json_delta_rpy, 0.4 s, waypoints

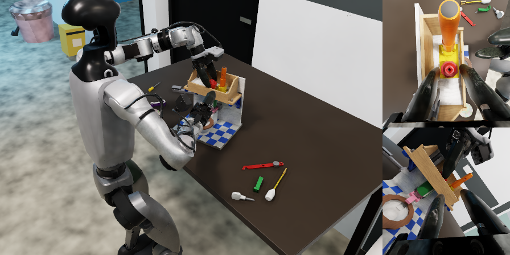R 322 -84 181, 86 49 14, 9 -42 90, 31. L 380 -14 197, 18 -45 -87, -93 -37 0, 36. Camera -293 -829 783, 47 65 -60, 81 -58 0

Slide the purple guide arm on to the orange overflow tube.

{"right": {"position": {"x": 0.0, "y": 0.0, "z": 0.2}, "rotation": {"roll": -0.1, "pitch": 0.0, "yaw": 0.0}, "grip": 0.41}, "left": {"position": {"x": -6.8, "y": 19.0, "z": 35.3}, "rotation": {"roll": 0.1, "pitch": 0.0, "yaw": 0.1}, "grip": 0.50}}
